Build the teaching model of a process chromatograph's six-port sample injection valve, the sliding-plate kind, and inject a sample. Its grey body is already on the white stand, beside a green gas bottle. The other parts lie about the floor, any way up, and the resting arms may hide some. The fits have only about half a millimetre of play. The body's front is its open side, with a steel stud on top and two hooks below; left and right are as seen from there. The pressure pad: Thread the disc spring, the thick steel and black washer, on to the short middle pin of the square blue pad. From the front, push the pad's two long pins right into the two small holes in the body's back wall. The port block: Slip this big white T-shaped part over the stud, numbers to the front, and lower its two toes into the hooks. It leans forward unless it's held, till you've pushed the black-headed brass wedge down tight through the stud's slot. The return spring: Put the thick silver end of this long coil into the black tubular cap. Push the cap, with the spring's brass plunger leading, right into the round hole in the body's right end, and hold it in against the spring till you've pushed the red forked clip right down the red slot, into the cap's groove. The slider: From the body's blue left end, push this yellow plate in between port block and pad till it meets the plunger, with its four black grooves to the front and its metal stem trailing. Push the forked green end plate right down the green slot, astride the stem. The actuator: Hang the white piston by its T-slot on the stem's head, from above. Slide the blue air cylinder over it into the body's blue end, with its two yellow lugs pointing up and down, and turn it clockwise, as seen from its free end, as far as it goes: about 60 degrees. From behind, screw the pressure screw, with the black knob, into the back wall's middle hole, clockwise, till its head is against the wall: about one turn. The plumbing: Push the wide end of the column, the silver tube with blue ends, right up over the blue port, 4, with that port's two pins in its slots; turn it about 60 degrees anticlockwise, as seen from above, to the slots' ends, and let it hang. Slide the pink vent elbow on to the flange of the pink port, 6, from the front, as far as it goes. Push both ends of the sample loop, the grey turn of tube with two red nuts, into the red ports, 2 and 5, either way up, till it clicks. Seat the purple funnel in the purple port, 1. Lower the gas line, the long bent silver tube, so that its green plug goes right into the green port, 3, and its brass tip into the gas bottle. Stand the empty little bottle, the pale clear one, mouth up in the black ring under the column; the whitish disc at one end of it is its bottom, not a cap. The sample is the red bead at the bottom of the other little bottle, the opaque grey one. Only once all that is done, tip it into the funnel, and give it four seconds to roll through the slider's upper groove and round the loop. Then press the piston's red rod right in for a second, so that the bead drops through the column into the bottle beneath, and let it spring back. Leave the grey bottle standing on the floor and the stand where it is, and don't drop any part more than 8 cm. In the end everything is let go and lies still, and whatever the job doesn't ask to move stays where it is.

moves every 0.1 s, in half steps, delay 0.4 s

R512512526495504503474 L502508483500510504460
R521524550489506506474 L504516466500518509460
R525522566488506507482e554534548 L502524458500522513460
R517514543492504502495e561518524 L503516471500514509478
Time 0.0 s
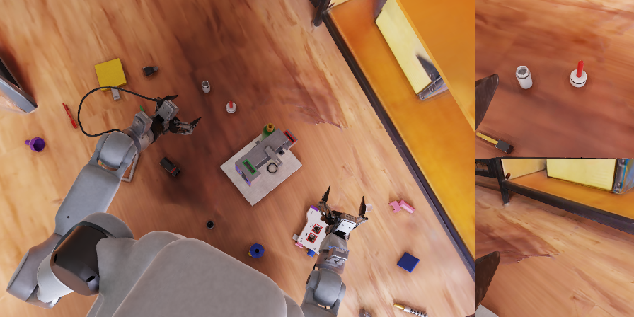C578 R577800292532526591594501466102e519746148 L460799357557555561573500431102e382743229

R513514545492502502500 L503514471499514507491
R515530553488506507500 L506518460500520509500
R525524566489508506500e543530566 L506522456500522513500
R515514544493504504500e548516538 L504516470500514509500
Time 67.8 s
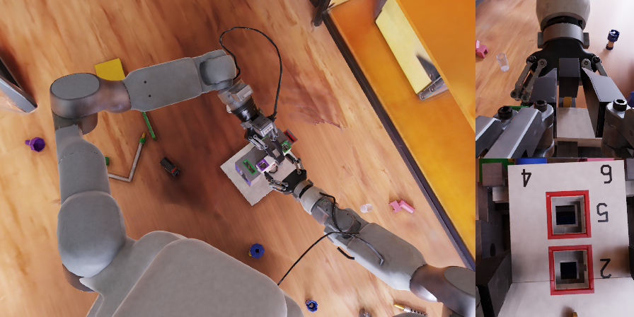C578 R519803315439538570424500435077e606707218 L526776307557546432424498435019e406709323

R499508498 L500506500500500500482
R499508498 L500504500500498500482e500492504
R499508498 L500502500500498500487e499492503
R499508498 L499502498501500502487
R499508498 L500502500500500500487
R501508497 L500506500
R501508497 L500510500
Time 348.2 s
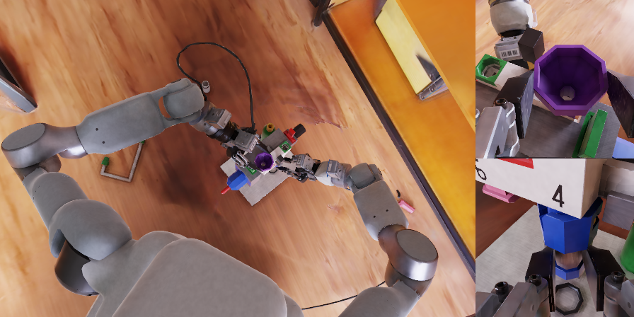C578 R524830317417549527531499595021e587726236 L515775305569562463452500412050e381722298

R502506499
R500506500
R499506498
R499506498
R502506499
R502506499497502499526 L498504501500500500514
R500506500497502499526 L498504501500500500511
R501506497497502499522 L498504501501500502510
R503506496497502499507 L502494499
R504508495 L504492498
R505510497 L504492500
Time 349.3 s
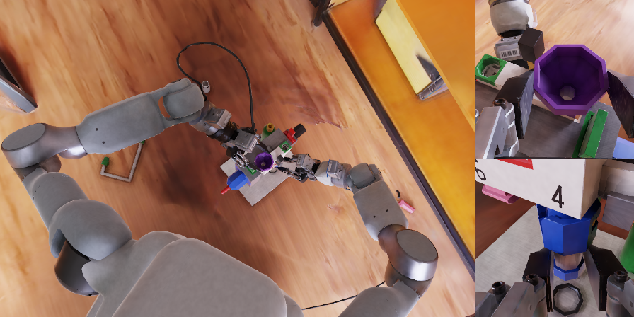C578 R524829317417549527531500595032e587726236 L515776305568563463452499412054e381722298

R505510497 L503492501
R504508495 L503492501
R503508496 L503492501
R503508496 L503492501
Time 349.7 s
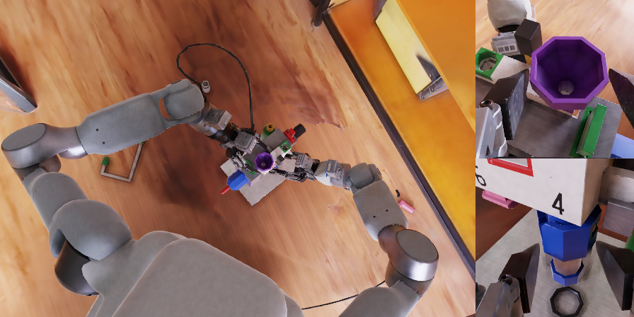C578 R523829317417548528531500595046e587726236 L515777305568563463453499412060e381722298

R504508495 L503492501
R505510497 L503494501
R505510497 L501496502
R504510495
R502508495
R503508496
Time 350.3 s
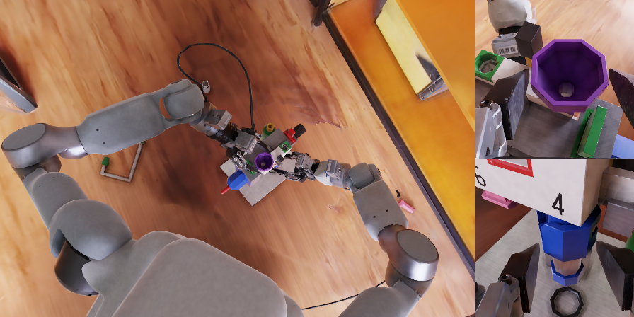C578 R523829317417548528531500595046e587726236 L515776305568563463452499412060e381722298

R503508496
R503508496
R503508496
R503508496
R503508496
R503508496
R503508496
R501506497
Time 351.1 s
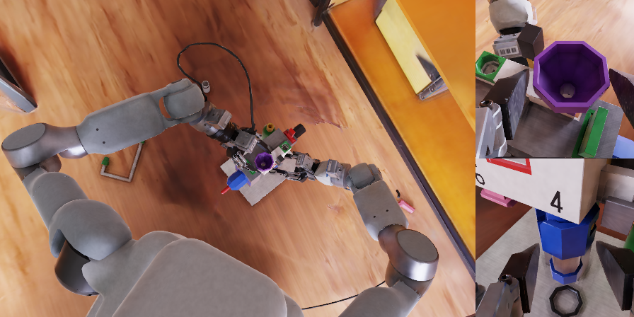C578 R524829317417549528532500595046e587726236 L515776305568563463452500412060e381722298

R500506496
R500506496
R512502493500510500500 L491492505
R525500491500520500500 L482484510
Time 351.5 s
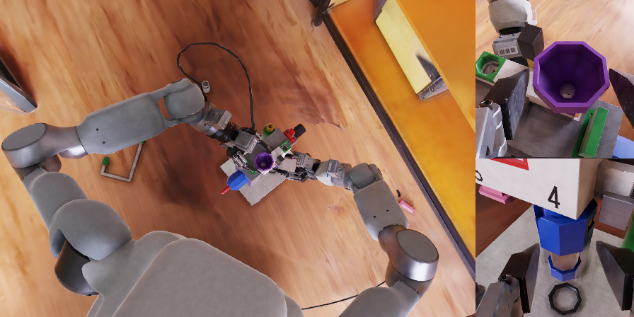C578 R524829318417549528532500595046e588726235 L515776305568563463452500412060e380722298

R530504477497526499500 L461478517
R521504472498528501500 L443476520502498504500
R510504472496522502500 L446484518503498505500
R512506471496516497500 L450510504502498508472
R523504476498516492500 L443534497504498511472
R530508472497516490500 L439544497505498513481
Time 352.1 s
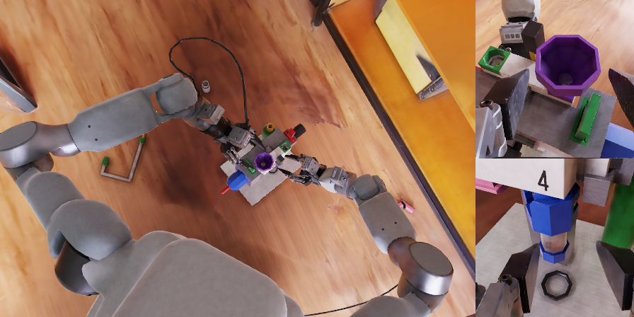C578 R530829317423549541546498589046e593724228 L509772308568563463453500412060e377718298

R530508475497504486511 L439544497505496513495
R530508479495492482511 L438544495505496513500
R537504489496488480507 L437544493505498513500
R541506487495488478500 L440544494505498513500
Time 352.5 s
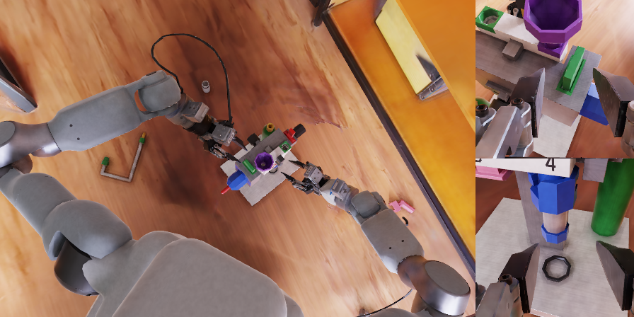C578 R535829313431552551558497581046e599720219 L498774310565568466454499411035e370709295

R539508483495488478500 L438544495505496513500
R536508483495488478500 L437544493505496513500
R534508484495490478500 L436544492503498514500e484470488
R535506485497490477500 L436544492503498514500e487472489
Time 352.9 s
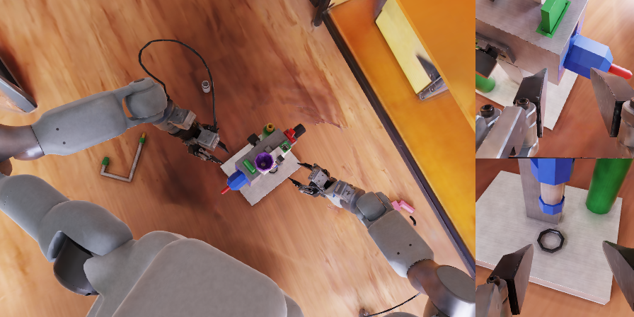C578 R541830310436561547553491584055e602715217 L485783310559575471457499410033e364701292

R535506485497488477500 L439542497505496513500
R535506485495488478500 L437544498505496513500
R535506485495490478500 L437544493505498513500
R537508484497490479500 L434544492505498513500
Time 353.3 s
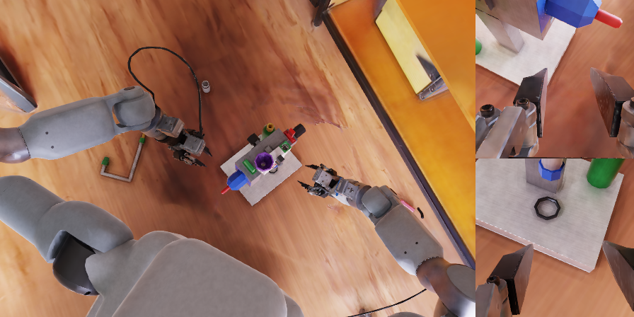C578 R548831308444572540544485589055e605709218 L473791310552581475459498409033e360693290

R538508482497488479500 L435544494503498514500
R541508482495490478500 L435546494504496516500
R540506485495490478500 L435546497506496515500
R542506484497490477500 L433544493505496513500
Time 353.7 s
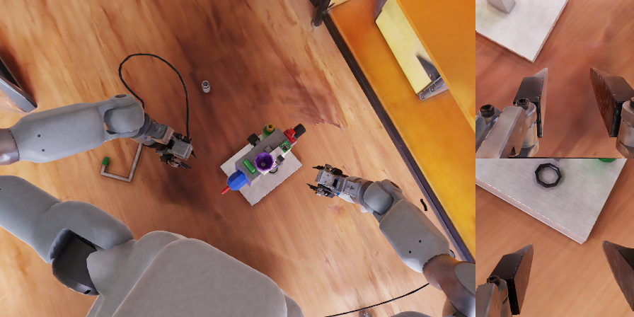C578 R555831306453581534533480592055e607704220 L461799311545587480462499408033e358687289

R544508481497490477500 L434544495503496514500
R543508479495490478500 L434546495503498514500
R548508479495490478500 L435544497505496513500
R550508479497488477500 L432544496505496513500
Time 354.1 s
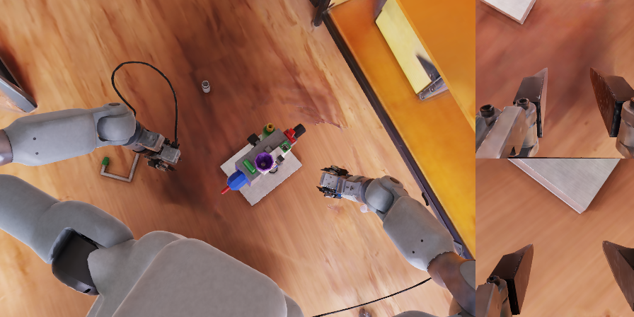C578 R563832304464589530522477595055e608700221 L448808311537591485464499407033e358682289

R550508479497488477500 L431544494504496516500
R553508476495490478500 L429546495504496516500
R556508477495490478500 L434544495505496513500
R557508476495490478500 L434544495505496513500
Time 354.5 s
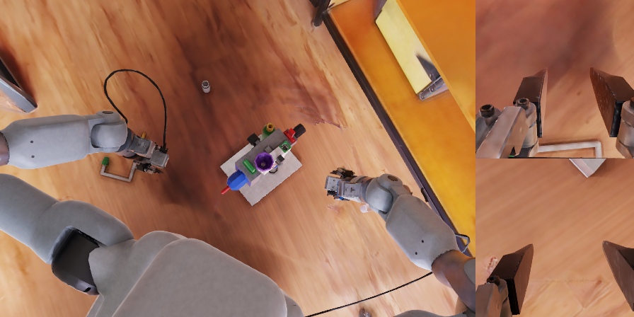C578 R572832301477594526510476597055e609696222 L436816311530595489466499406033e357680289

R558508473497490477500e500478513 L434544495503496514500
R558508473497490477500e500478513 L434544495503496514500
R559508475495488478500 L434544495505496513500
R559510475495488478500 L433544493505498513500
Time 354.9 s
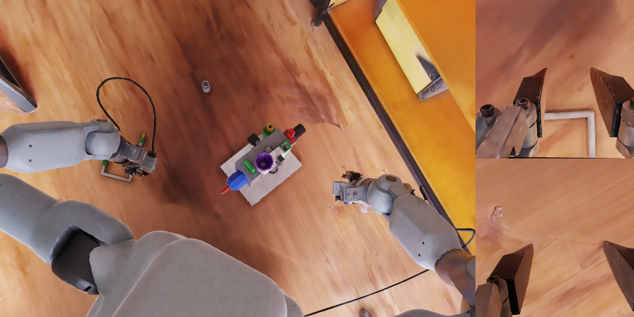C578 R583833298490597522498477597055e609693223 L423824311520598494469500405033e357679289

R563512473497490477500 L433544493505498513500
R562512471497490477500 L434544495505496513500
R560512472497490477500 L433544493504496516500
R559514475497490477500 L434544495504496516500
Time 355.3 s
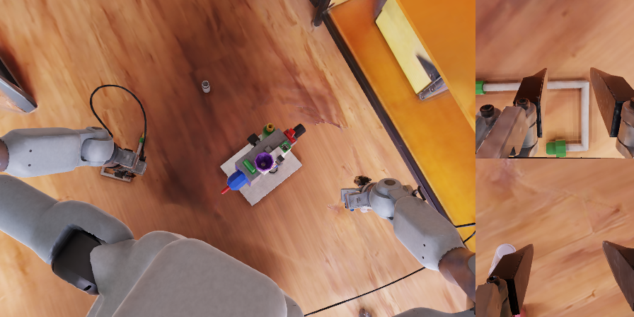C578 R594834293504598520486480597055e609690225 L410832311512599498471501404033e357682288

R557516476497488477500 L436544496505496513500
R563518473496488475500 L457526496502498508500
R560518472497490477500 L481510494
R550518475497490479500e491506521 L495502498
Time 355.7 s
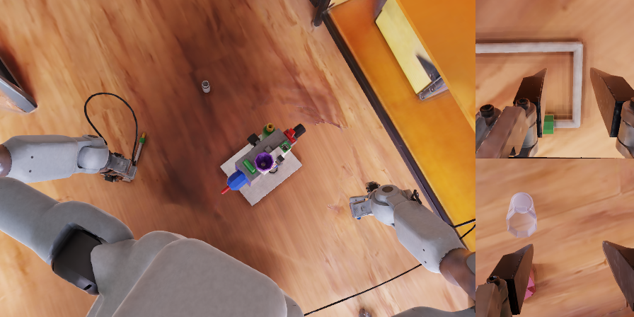C578 R606836289518596520475485596055e609689226 L397841311502600501474502404033e357686287

R532512483498494488500e493502520 L496502497
R525510487497494490500 L498502496
R532508492498496488500
R528510489498496488500
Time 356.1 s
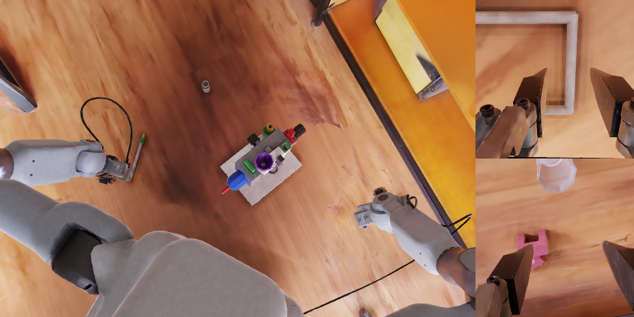C578 R618838285532593521465491593055e608689228 L391845310497600503475502403033e357689286

R523510488499496489500
R522508486498496492500
R519508489499498494500
R519506492499498494500
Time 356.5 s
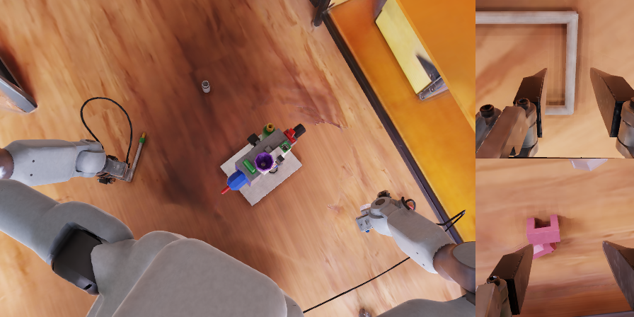C578 R623840283538590521460495592055e607690231 L391845310497600503475502403033e357689286

R517506493498496492500
R517506493498498492500
R510506493
R507504492
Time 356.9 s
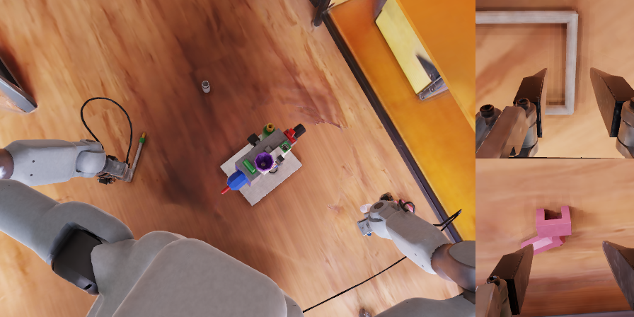C578 R626841282542588522458498591055e606691231 L391845310497600503475502403033e357689286

R506502494
R506502494
R504502495
R504502495
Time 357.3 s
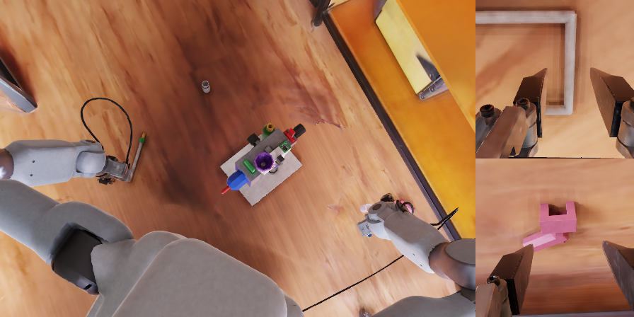C578 R628842282544587522457499590055e606692232 L391845310497600503475502403033e357689286

R504502495
R504502495
R504502495
R504502495
R504500498
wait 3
R509520500501496502500 L499522498502500499500
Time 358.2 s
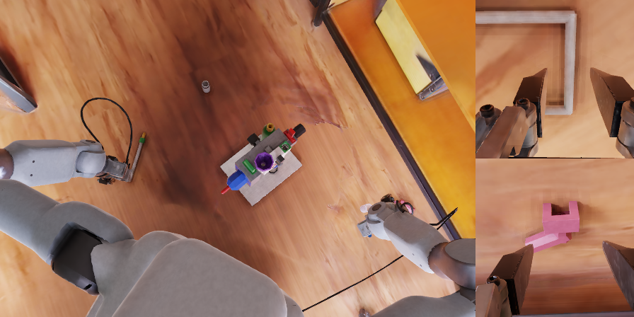C578 R628842281545587521457500590055e606693232 L391845310497600503475502403033e357689286

R514536501501494502500 L497538495
R515538499 L495540491501500497500
R509526504500496500500 L496528500
R508520507 L496522500
R508518507 L500520500
R506516506 L502516504
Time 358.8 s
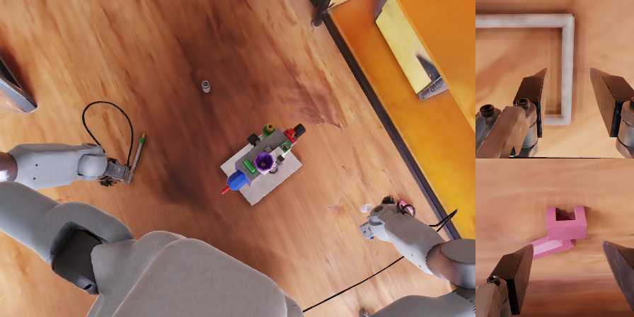C578 R630846281544587522455500589055e605696232 L391850309498600504474503403033e357693284

R504514507 L500514504
R503512505 L500514504
R504512507 L501514502
R506514506 L502512504
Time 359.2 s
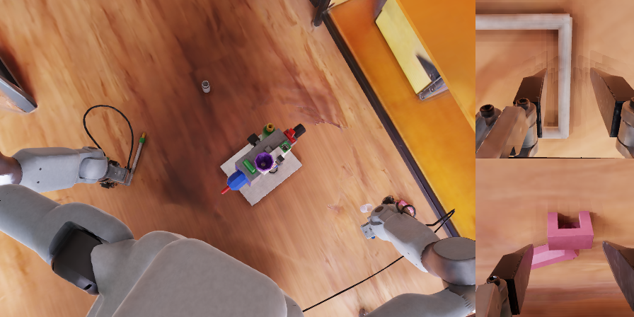C578 R632850281544587523453500588055e603700233 L390855309498600504474504403033e358698283

R503510505 L502508504
R499504503501500502460 L502504504499500498468
R496500502501500502460 L502504504502500499468
R496500502501500502460 L503500505502500499479
